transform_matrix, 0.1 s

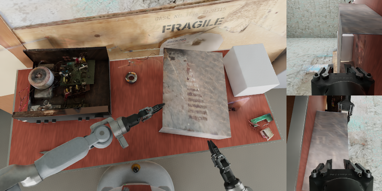R 236 -332 93, 91 41 5, -8 5 100, 31. L 394 -119 139, 44 -90 0, 0 0 -100, 31. Camera 153 3 936, 34 -4 -94, -1 -100 4
right matrix: -0.410 -0.079 0.909 0.236 0.909 0.046 0.414 -0.332 -0.075 0.996 0.053 0.093; gripper: 0.031
left matrix: -0.898 -0.002 0.440 0.394 -0.440 -0.004 -0.898 -0.119 0.004 -1.000 0.003 0.139; gripper: 0.031

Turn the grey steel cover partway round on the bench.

right matrix: -0.410 -0.080 0.908 0.249 0.909 0.043 0.414 -0.332 -0.072 0.996 0.055 0.093; gripper: 0.032
left matrix: -0.894 -0.002 0.449 0.405 -0.449 -0.005 -0.894 -0.140 0.004 -1.000 0.004 0.138; gripper: 0.017
